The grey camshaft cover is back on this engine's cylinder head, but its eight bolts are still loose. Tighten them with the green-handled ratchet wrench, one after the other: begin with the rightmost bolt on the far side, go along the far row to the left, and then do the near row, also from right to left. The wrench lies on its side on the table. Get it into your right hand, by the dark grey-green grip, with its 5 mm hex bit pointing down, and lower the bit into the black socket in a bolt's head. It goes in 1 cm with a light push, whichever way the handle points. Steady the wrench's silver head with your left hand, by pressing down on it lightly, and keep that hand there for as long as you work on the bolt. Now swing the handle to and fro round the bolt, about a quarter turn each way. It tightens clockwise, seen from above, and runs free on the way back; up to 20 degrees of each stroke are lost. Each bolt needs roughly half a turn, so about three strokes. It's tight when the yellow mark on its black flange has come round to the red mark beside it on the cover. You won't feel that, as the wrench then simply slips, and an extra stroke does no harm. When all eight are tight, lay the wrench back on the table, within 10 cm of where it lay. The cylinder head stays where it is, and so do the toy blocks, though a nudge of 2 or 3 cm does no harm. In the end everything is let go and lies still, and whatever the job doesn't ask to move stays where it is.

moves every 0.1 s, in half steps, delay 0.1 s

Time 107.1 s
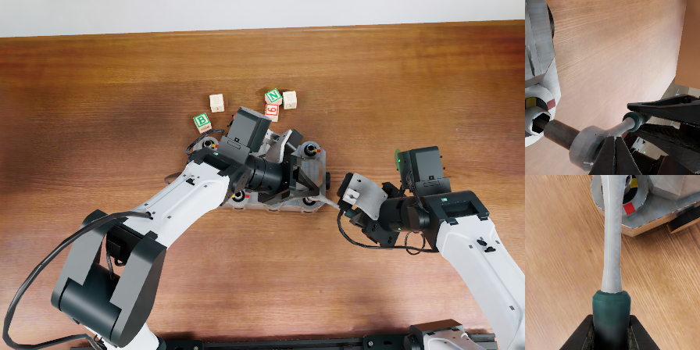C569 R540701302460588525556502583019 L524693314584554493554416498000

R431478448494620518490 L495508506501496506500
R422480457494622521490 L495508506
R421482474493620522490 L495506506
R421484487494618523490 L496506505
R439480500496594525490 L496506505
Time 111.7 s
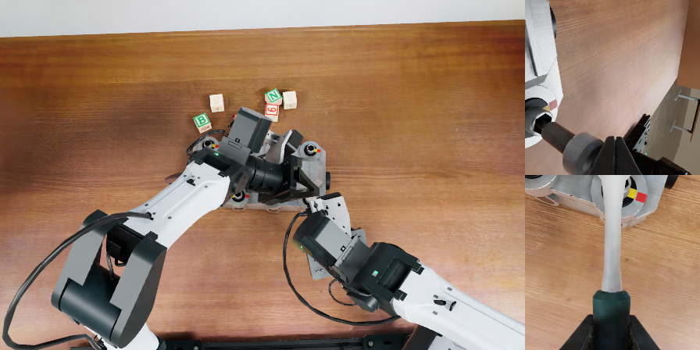C569 R524700293491589544599503516019 L524694314583555494555417498000

R488498503501528511490 L493496505
R502498501502506507490 L493486505
R525494504505474504490 L491454505
R543488506508448503490 L488424509
R560464514508424499490 L489394511507496498500
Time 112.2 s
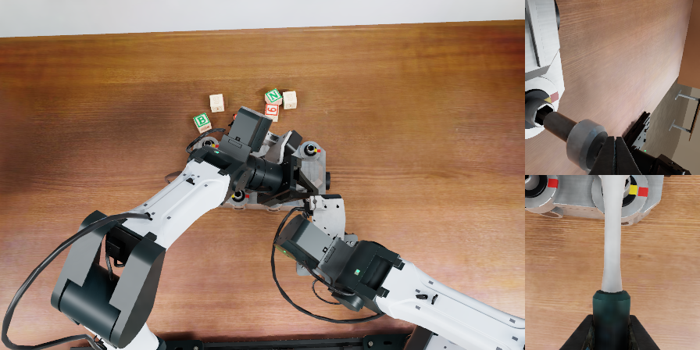C569 R524700293484589542599511512019 L522693313580559491559420504000

R566440519512410494490 L495368519515498491500
R563430530515402491490 L505360522520502485500
R540422539515390497490 L515354522524506476500
R502426550518374509490 L509372517524508473500
R486448553519368512490 L499392512521508473500
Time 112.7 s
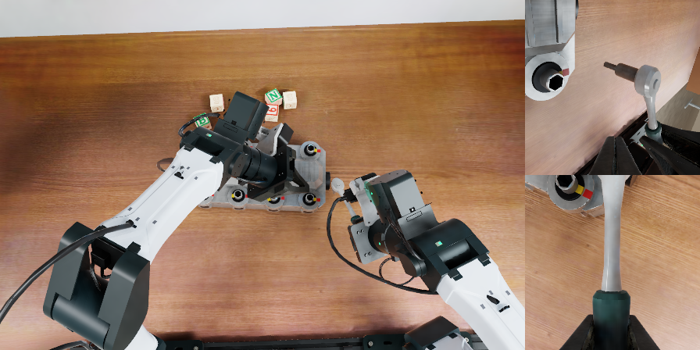C569 R543691299474592529587510549019 L518686314575566492566425508000

R458472551519366512490 L478404508520508475500
R433476556522368515490 L465404508519508472500
R409472561526378518490 L458402508521510470500
R399470563528388519490 L455406505522512469500
R406476545526412518490 L471418505524514470500
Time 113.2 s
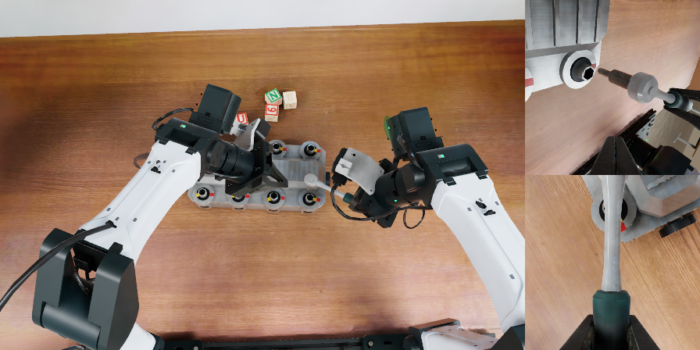C569 R537691310461592504538513591019 L505686315574567493567427512000

R414482529522434517490 L485424506526514470500
R437498512518456516490 L504444501524514470500
R453508508515470517490 L514464498521512470500
R464510507512478517490 L518468496517510472500
R469514494506482515490 L521462499514508473500
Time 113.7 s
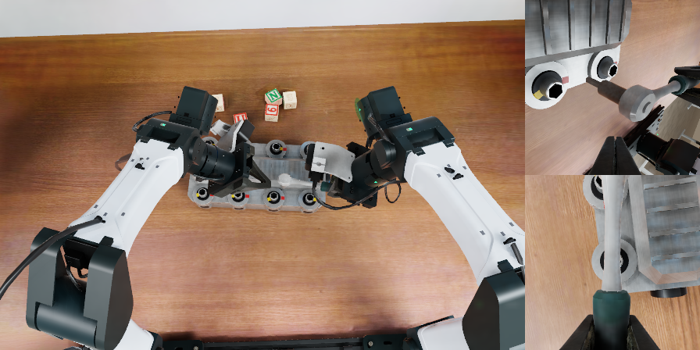C569 R529692315458591502518506598019 L500689315575566493566425506000

R472510491503482512490 L522448505514506473500
R472502491503482512490 L522442505513506474500
R471498492504482514490 L522440505513506474500
R471496492504484514490 L522438505513506474500
R471496492504484514490 L522438505513506474500
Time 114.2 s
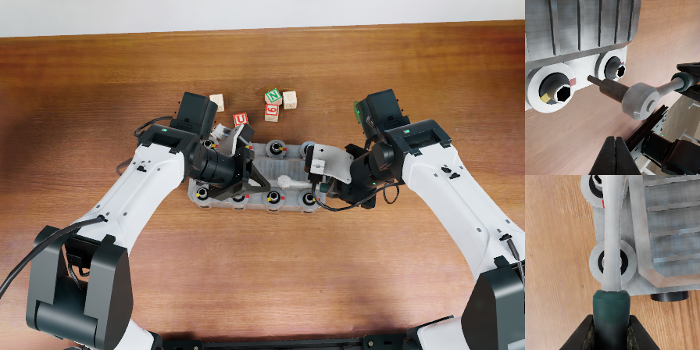C569 R529694315458591501518507598019 L500690315575566494566425505000

R471496492504484514490 L522438505513506474500
R476496491504486511490 L519442502510506477500
R485496493501490508490 L516448500508506481500
R490498497502494504490 L513458500507504485500
R496498499 L510470503504504488500
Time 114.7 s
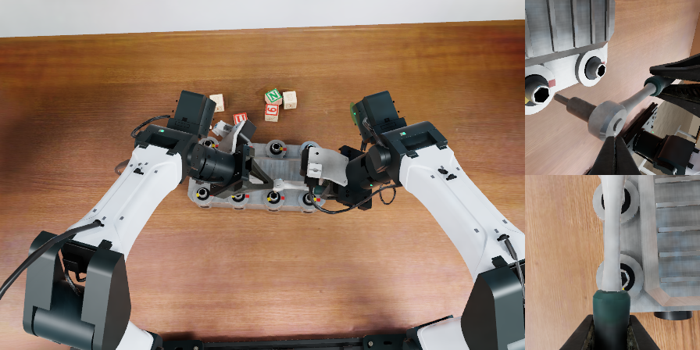C569 R526694314453588499510506599019 L502686315580559494560420502000

L506480505503502492500
L503488505
L502496504
hold
hold
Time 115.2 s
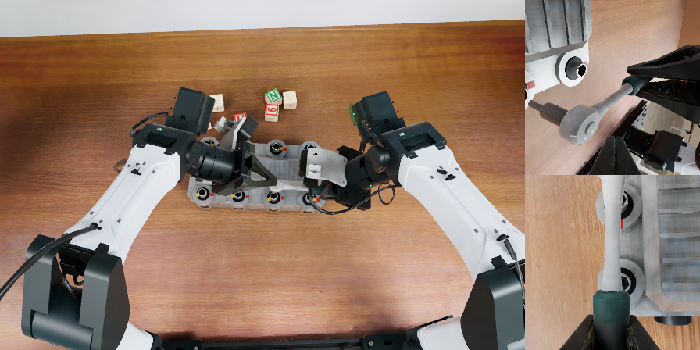C569 R525694314453588499510506599019 L503683316582556494556417500000

hold
hold
R502504501498502499490 L499508502
R502508501 L499514502
R503516500494502498490 L500526503
R503524500490502497490 L500540500
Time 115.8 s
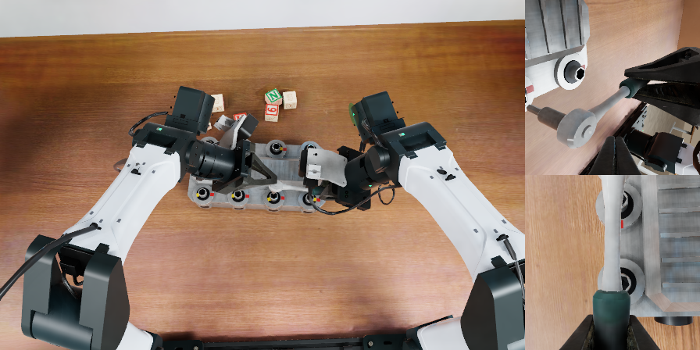C569 R525694314453588499510506599019 L504682317583556496556417497000

R503530500488502496490 L501554496493500502500
R503530500488502496490 L500568487489500504500
R503522500491502498490 L498572483483500505500
R503518500492502497490 L498566480482500506500
R503512500494502498490 L498554480483500505500
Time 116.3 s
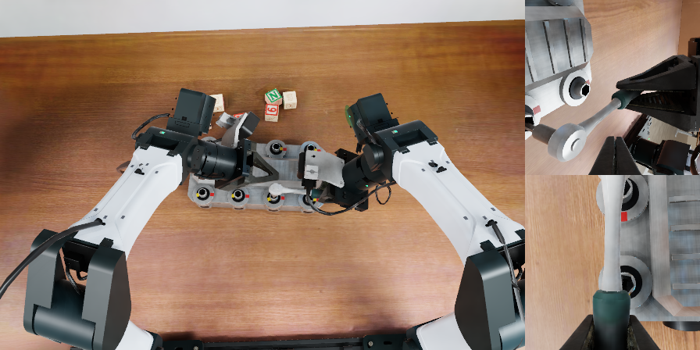C569 R525698314454589495510511599019 L504686319583555498555417494000

R503512500494502498490 L498548480485500506500
R504510498 L498544480485500506500
R504510498 L498544480485500506500
R504510498 L498544480485500506500
R504510498 L498544480485500506500
R506508499 L498536486486500504500
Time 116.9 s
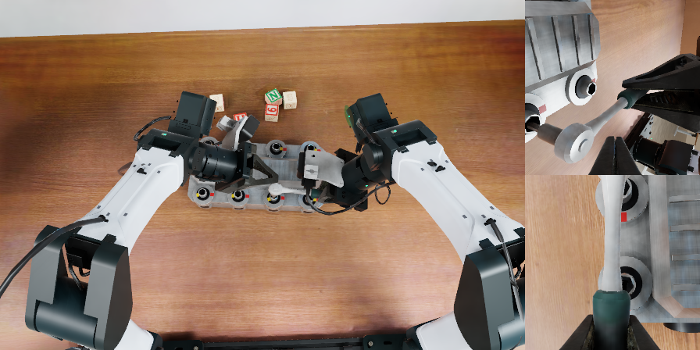C569 R525699314454588494510512599019 L504689318583556497556417497000

R506506499 L499522492492498504500
R504506501 L499508494
R503502502 L500504497
R503500502
hold
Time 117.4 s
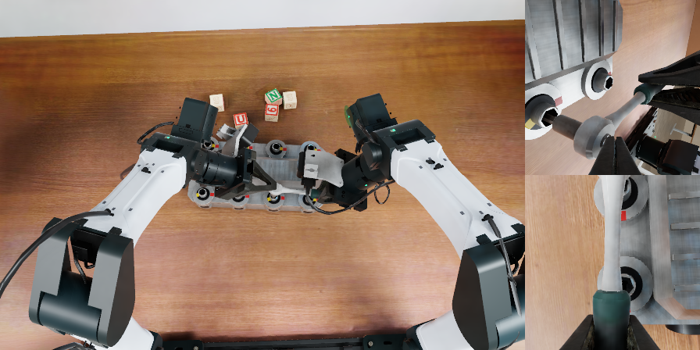C569 R525699314453588493511513599019 L503692317582557495557418501000

R503500502
hold
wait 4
L500500500
L501502498
L502510497
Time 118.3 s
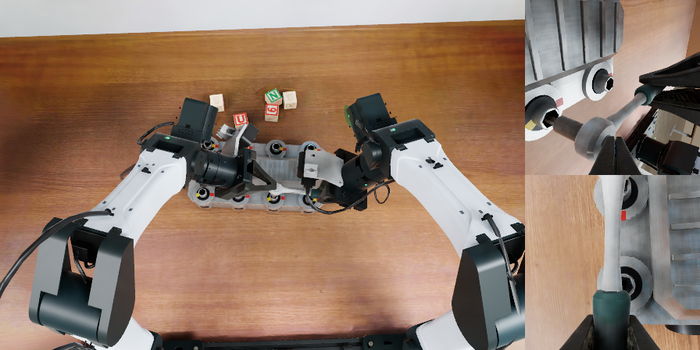C569 R525699314454588493511513599019 L503692317582557496557418501000

L504516495
R501498496503506500490 L504516495
R500496490503512500490 L503518492
R495496468504540501490 L502516491
R491492444504566501490 L501516493
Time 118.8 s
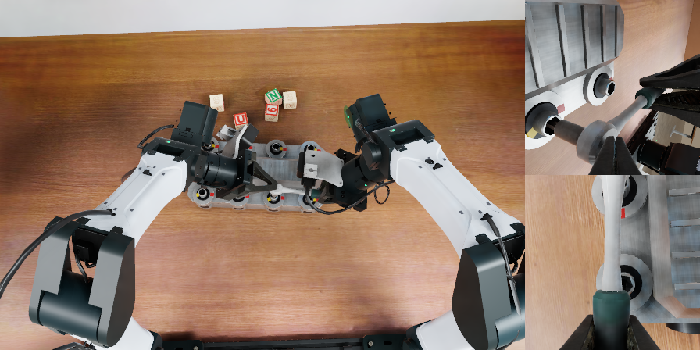C569 R525700313454589497515512598019 L504693317583555497555417499000

R477490429502590501490 L501516493
R467488423495606503490 L499514494
R453488424492616507490 L499516494
R442490429491620508490 L498516496
R433494440492622514490 L498514496
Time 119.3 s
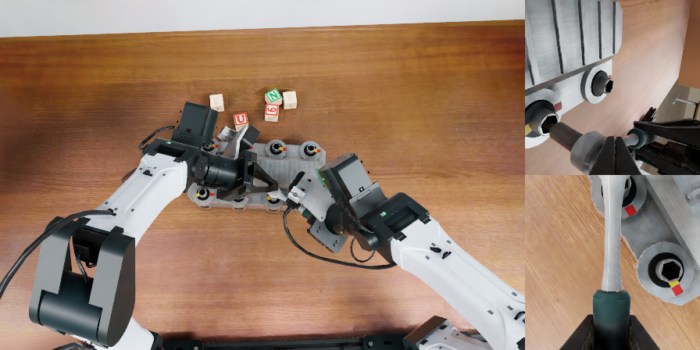C569 R519699301470591529567499574019 L504693317584555496555416500000

R426498449492624517490 L498512499
R423498465492618519490 L496512499
R424496481492614519490 L496512499
R442496490494588521490 L497510500
R460498496497566520490 L497510500
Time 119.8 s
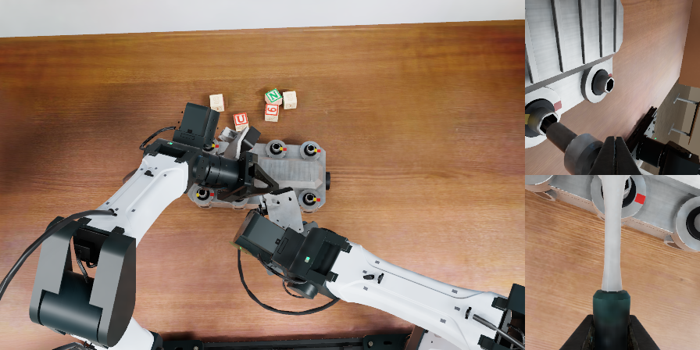C569 R506699294495591541598497518019 L505694316583555496555417500000

R481498498498534519490 L497510500
R497498498499512514490 L496510502
R524498499501476511490 L494510501
R544496499501448511490 L494510501
R564494510499420507490 L496510502
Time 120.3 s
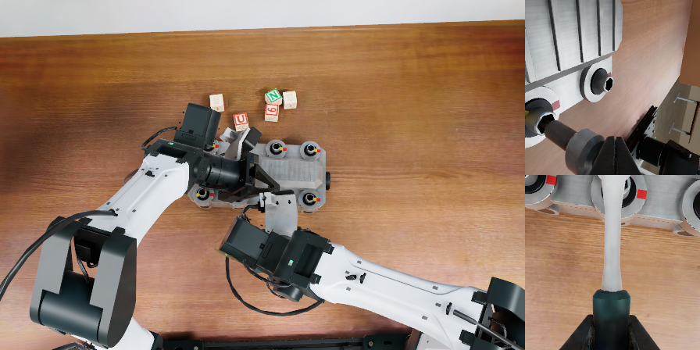C569 R508699294486590541597505522019 L505694316583555495555417499000

R573492517500402503490 L496510502
R574494533504392501490 L494510501
R572496541507386501490 L494510501
R562500554508384499490 L494510501
R555500563511382499490 L494512501
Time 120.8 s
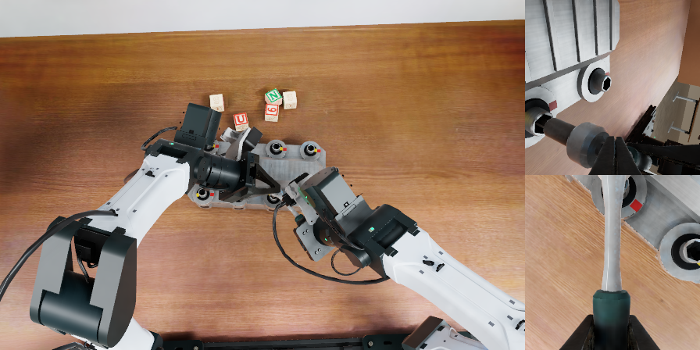C569 R519699301462590520569513572019 L505693316584554495555416499000

R537498570512386497490 L496510502
R524498570514392498490 L494512501
R512498553516418500490 L494512501
R502500537516440502490 L496510502
R499500514513472503490 L494510501
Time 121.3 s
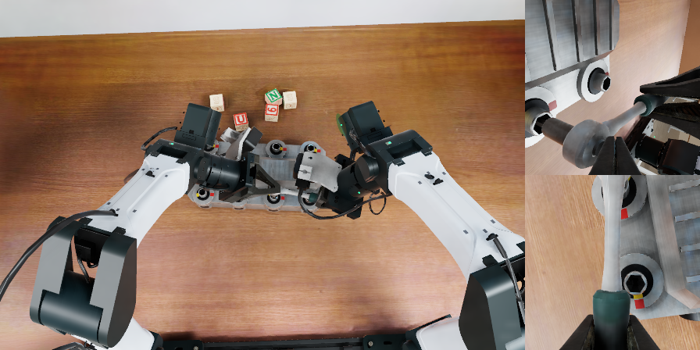C569 R525698312459591497518512598019 L505693316584554495555416499000

R499500502509494505490 L496510502
R494500472505528507490 L496510502
R491500450504558508490 L496510502
R479496433499588507490 L493510502
R468492424494604508490 L493510502
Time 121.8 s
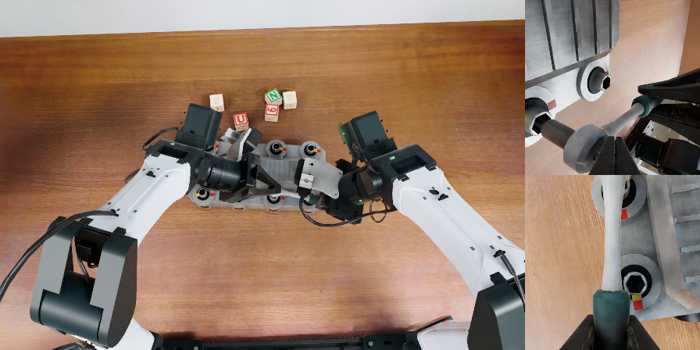C569 R524699308458590511533504594019 L506693316584555495555416499000

R455494424493616509490 L495510503
R444494428490620513490 L495510503
R434496438490622515490 L495510503
R427500447494624518490 L495508503
R426498465492618519490 L495508503
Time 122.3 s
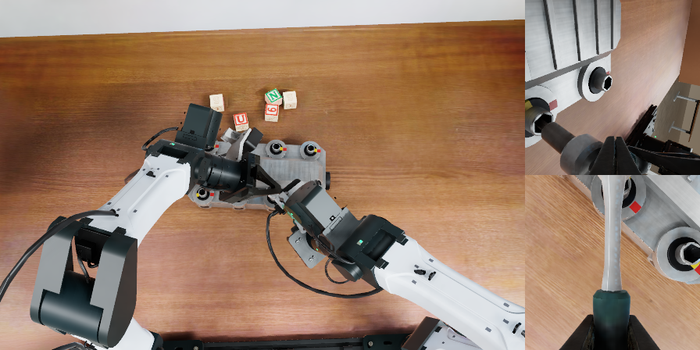C569 R514699297480590538585497552019 L505694316583555495555417499000

R425498479492614519490 L495508503
R442498490493588522490 L495508503
R460498496495566522490 L496506502
R478498498495542519490 L496506502
R486498499497526513490 L495506503
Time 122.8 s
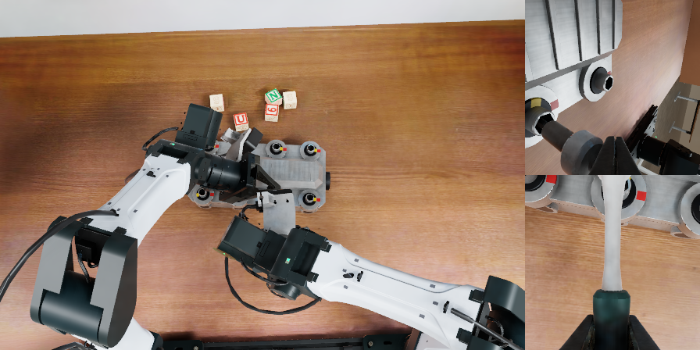C569 R504699294496591542600501508019 L505694316583555495555417499000

R493500499499516512490 L495506503
R493498499498512509490 L495508503
R497500498499510507490 L495508503
R496500499499510507490 L495508503
R498500499498508506490 L495508503
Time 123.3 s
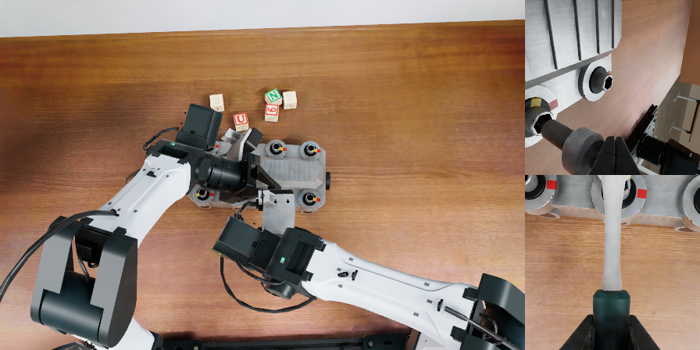C569 R503699294496591542600503503019 L506694315583555494555417499000

R498500499499506504490 L493508505
L492508504
L493508505
L493508505
R507500498500494500490 L492508504
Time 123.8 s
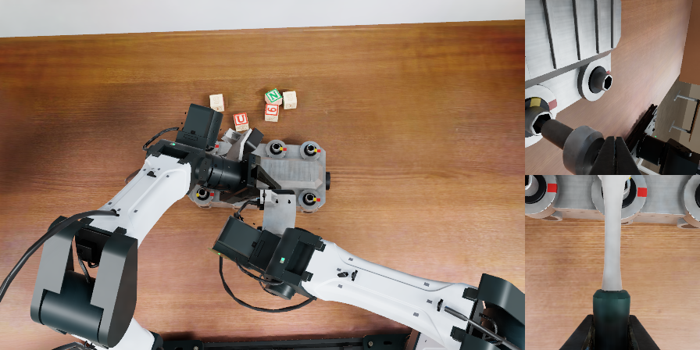C569 R503699294495591542600505500019 L506694315583555494555417499000

R512502497503486500490 L493508505
R532502498503458500490 L493508505
R552500498506432499490 L493508505
R569498509505406497490 L493508505
R579496519505390494490 L492508504
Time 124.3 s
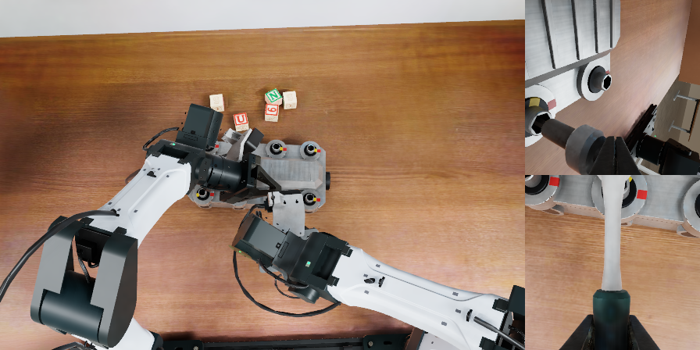C569 R510699295478590538595512528019 L506694315584555494555416499000

R578498533507380491490 L492508504
R577500545512376491490 L492508504
R565504556516374492490 L493508505
R558504566518372494490 L492508504
R539502574519378492490 L492508504
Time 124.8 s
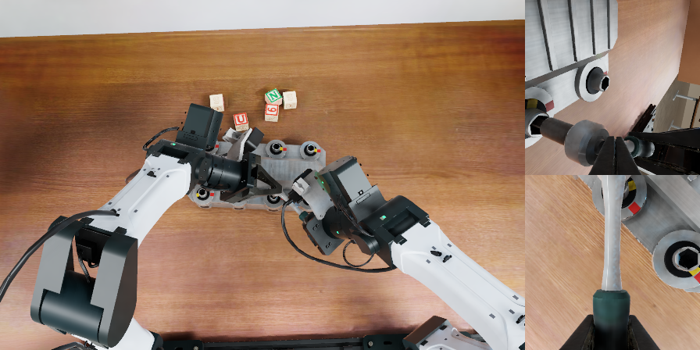C569 R521699303457589514560517578019 L506693316584554495554416498000

R526502574521382493490 L492508504
R514502557521408496490 L493508502
R506504541521430499490 L493508502
R501504518517460501490 L495508503
R499506504514482501490 L495508503
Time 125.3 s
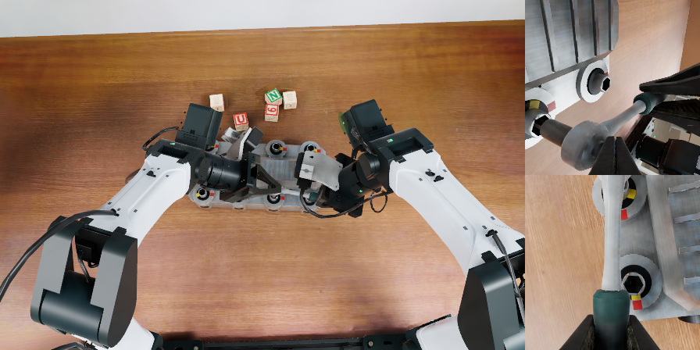C569 R525699312457590497519513597019 L506693316584555495555416499000

R495504478510518503490 L495508503
R492504455509548505490 L495508503
R480500438505578504490 L495508503
R470496431499594502490 L495508503
R456496430495604503490 L495508503
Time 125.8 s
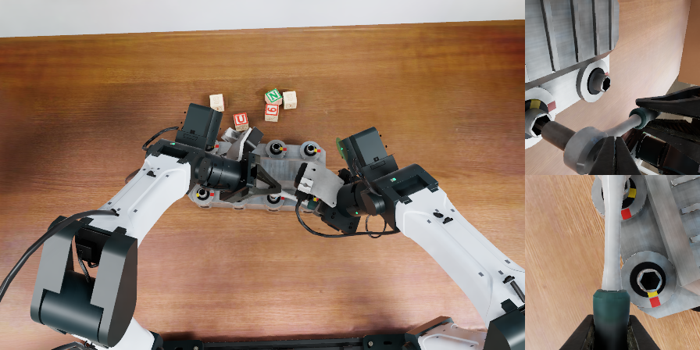C569 R522699305459590518548505588019 L506693316584555495555416499000

R445496434495610506490 L495508503
R436500442494612508490 L495508503
R430502453494614511490 L495508503
R428502469494608511490 L495508503
R428500481494604511490 L495506503
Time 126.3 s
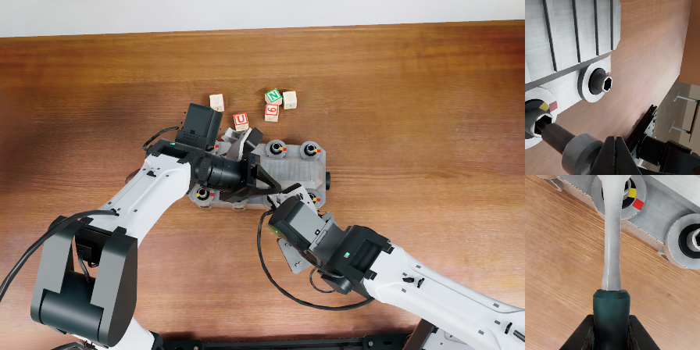C569 R511699295484590540593500536019 L506694316583555495555417499000

R445500492496578512490 L495506503
R463502499497556513490 L496506502
R483502499497532510490 L495506503
R490502500498516506490 L495506503
R494502501499506502490 L495506503
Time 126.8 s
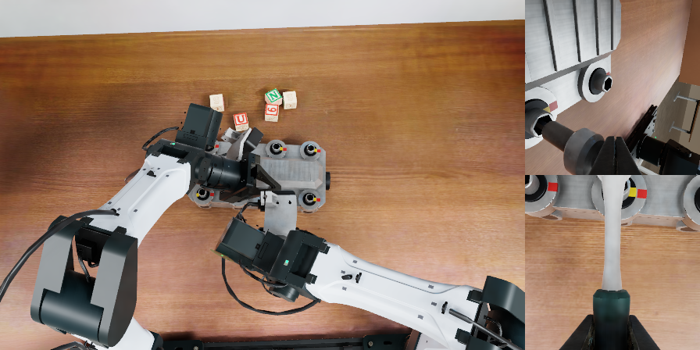C569 R503699294494590543600506501019 L506694316583555495555416499000

L495506503
L495506503
L495506503
L495506503
L495506503
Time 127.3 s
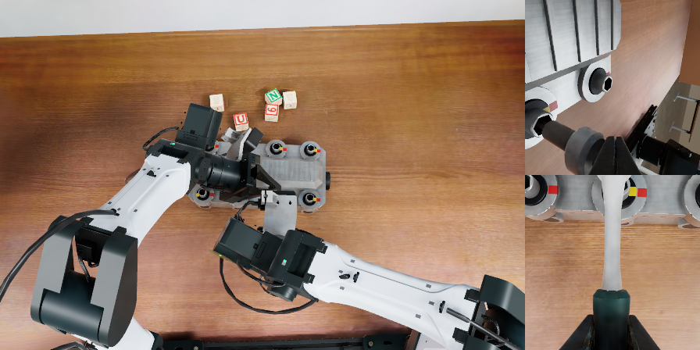C569 R503699294494590543600507500019 L506694316583555495555416499000

L495506503
L495506503
R506502499501492498490 L495496503
R511502499501486498490 L493486502
R531500499502462497490 L489454504
R548496500503438500490 L488424506
R562468508500420500490 L490396513510500497500
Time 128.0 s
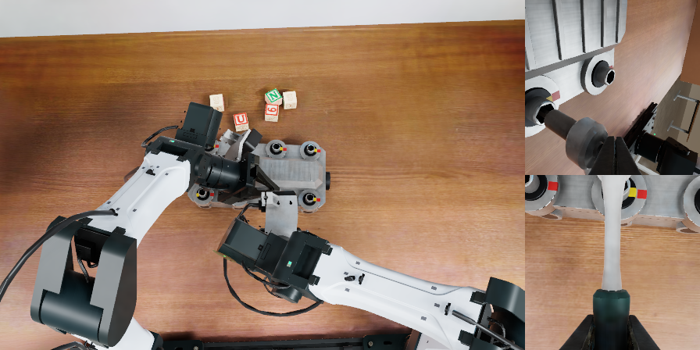C569 R506699294489590542599506512019 L503693314580559491560420506000

R569444513501410498490 L497368520517502491500
R565428524507404498490 L508358522525504481500
R561422533510400500490 L517360521529506477500
R533442536509392505490 L507386513524506476500
R505448542510386513490 L497406510523506475500
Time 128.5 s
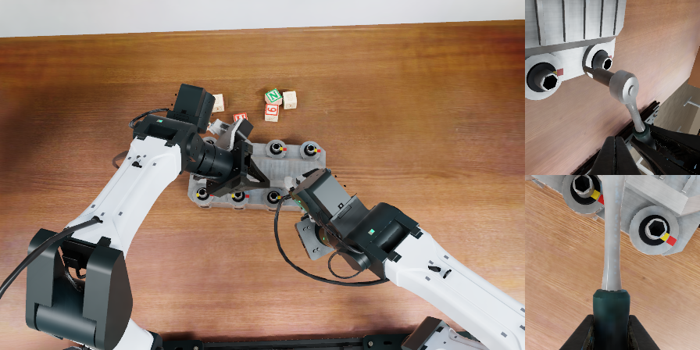C569 R524692300476594526584506555019 L500684315576565491565425508000

R469458549513382516490 L476416511521506473500
R444474548513380516490 L464416513523508475500
R418474550515386517490 L458416518525508471500
R405468553518394519490 L459420523528510471500
R411470542518420522490 L470436522528510471500
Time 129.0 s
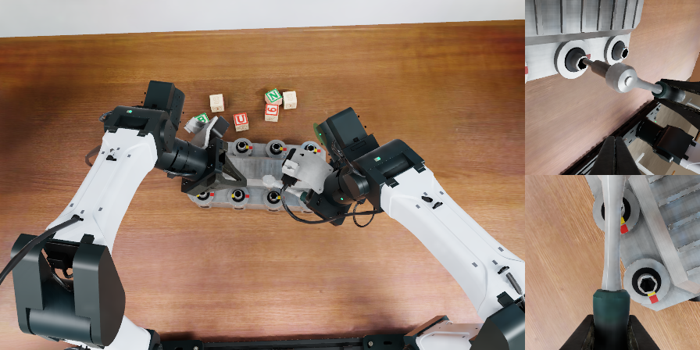C569 R517691311465593503535510593019 L487682315575566491566426511000

R422476528517442521490 L483450525528510471500
R445490508514462518490 L504468521525508471500
R458500502510476516490 L518482519524506473500
R470500499508484516490 L524482514518504474500
R478504493504488514490 L525480507513504474500
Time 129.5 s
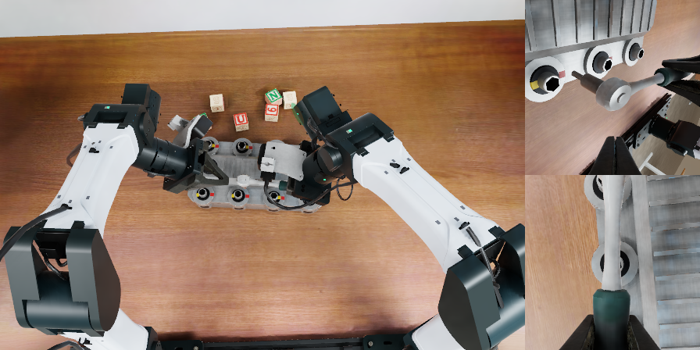C569 R510693317460592501515505599019 L481687316575565492566425504000

R480502487501490511490 L524468509511502473500
R481498488501490511490 L524458511513502474500
R480492490501490511490 L524454511513500474500
R480492490501490511490 L524452514513500474500
R480492490501490511490 L526452513513500474500
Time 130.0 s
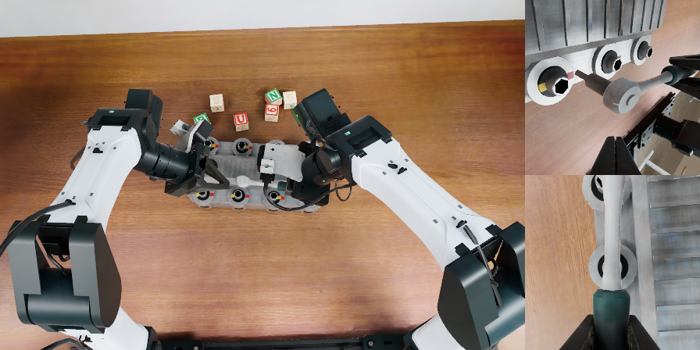C569 R510694316460592501514505599019 L482688316576565492565424504000

R480490490501490511490 L524452511513500474500
R485492490501492511490 L523454510511500476500
R491492493501496508490 L521458506509500479500
R495492496 L516462505508500483500
R497488500 L512468504507500488500
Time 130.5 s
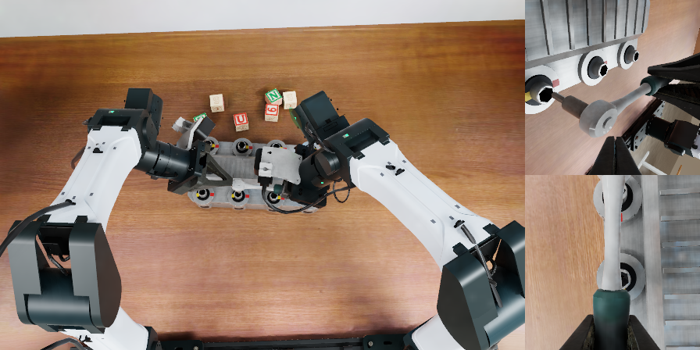C569 R508695315456590498510507599019 L484686317580560493560420502000

R499488502 L508474503507500491500
R499490502 L505484504505500494500
R500490503 L502492504
R502490501
R502494501
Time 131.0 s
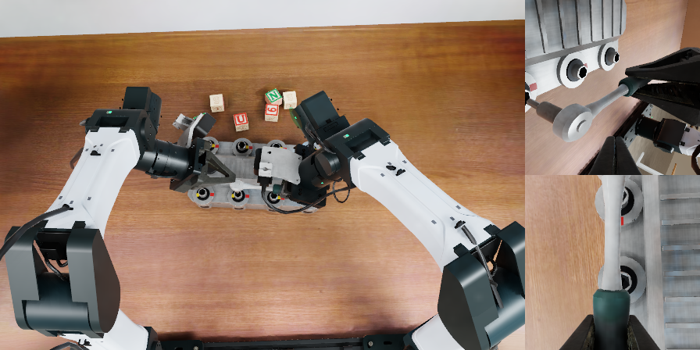C569 R507694315455590499510506599019 L485683317583556495556417500000

hold
hold
hold
hold
hold
hold
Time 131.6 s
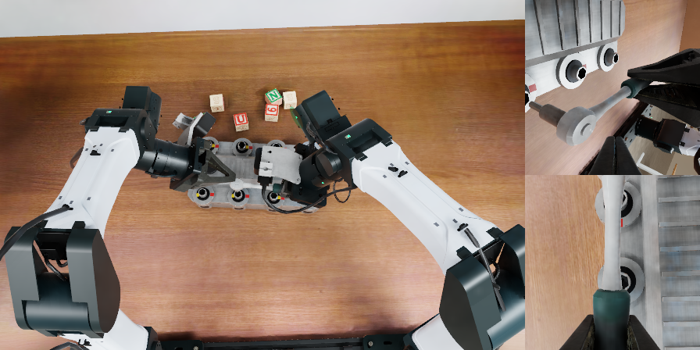C569 R507693315455589499510506599019 L485682318583556495556417500000

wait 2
R501504498 L500508500
R501508498497500498490 L500514500
R501514498495500496490 L501526498
R503518500494500495490 L504538495
R503524500492500494490 L504550488492500501500
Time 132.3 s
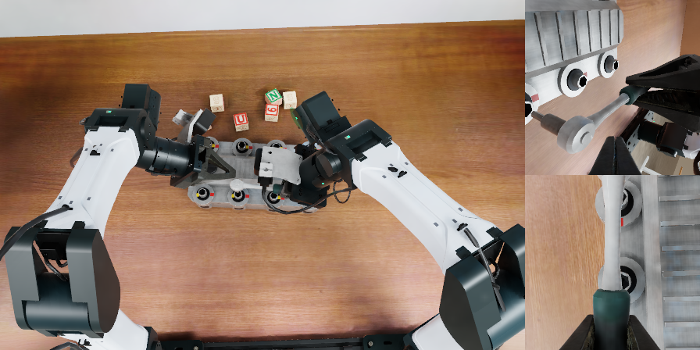C569 R507694315455589499510506599019 L485683320583556498556417495000

R501530498491500493490 L506560479486500502500
R501532498491500493490 L507558478483500502500
R503534500491500493490 L507554478482500504500
R501530498491500493490 L507546478480500502500
R501526498492500494490 L506540479482500501500
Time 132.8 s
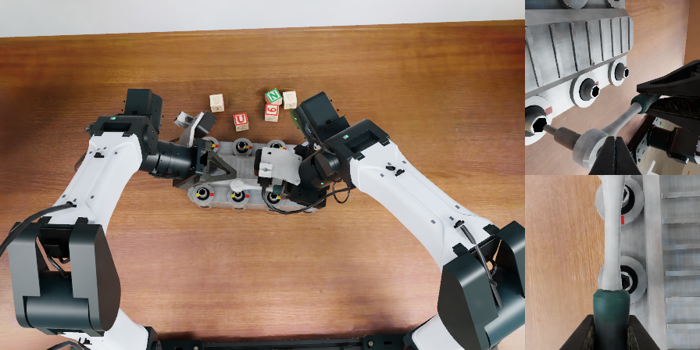C569 R507695315456590498510507599019 L485687321583556500556417494000

R503524500492500494490 L506536479483500502500
R503524500492500494490 L507534478483500502500
R501524498492500494490 L506532477483500502500
R503518500494500495490 L506532477483500502500
R502506501 L504526482486500502500
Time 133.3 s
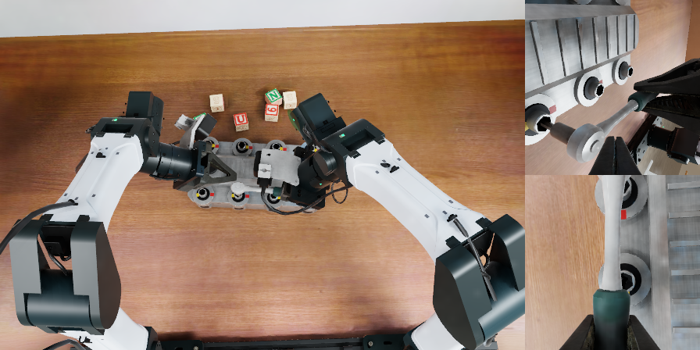C569 R508697315457590496511509599019 L485689319583556498556417497000

R500506500 L503516490492500501500
R499504502 L505508494
L502502497
hold
hold
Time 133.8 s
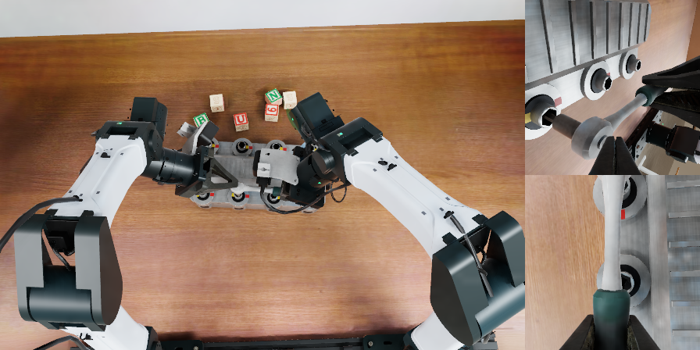C569 R507698315458590495511510599019 L485692318582556496556417500000

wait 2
L500502500
L501506498
L502514497
L504520495
R501498496502506501490 L504518495
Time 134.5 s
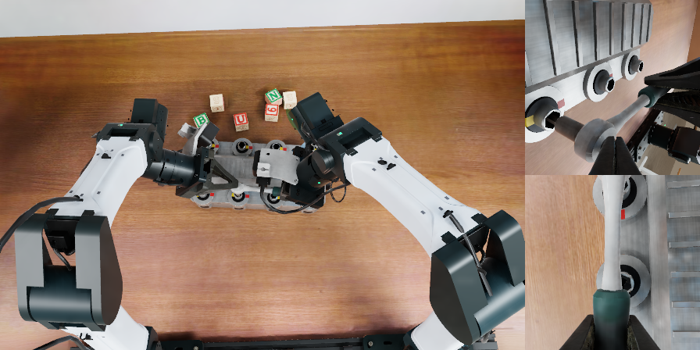C569 R507698315458590495511510599019 L485693318583556497556417499000

R502498491503512502490 L504516495
R499498466502540504490 L502516494
R494496447502566507490 L501514493
R482492430499592504490 L499514494
R471490424495606506490 L498514496
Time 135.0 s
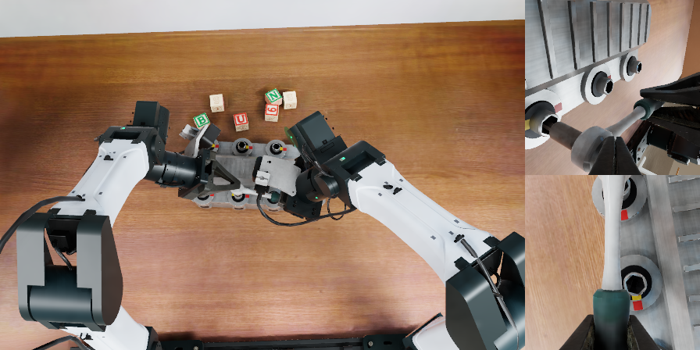C569 R506699309458590510533504594019 L486693318584554497554416499000

R457492425494614508490 L497514498496500505500
R446494429494618513490 L497512498
R437496440494620513490 L496512499
R430498450495622516490 L496510499
R425494469494616518490 L493510499
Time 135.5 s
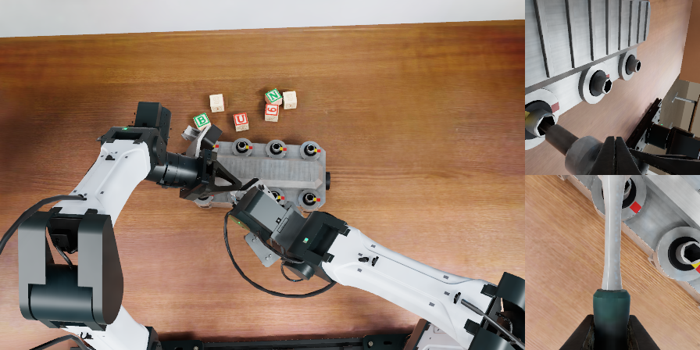C569 R496699297480590538586497552019 L487694317584554496554416500000

R425496482495612519490 L493510499
R443496491497586520490 L493510499
R460496499498564519490 L494508501
R483494502499534517490 L496508499
R497496500500512513490 L496508499
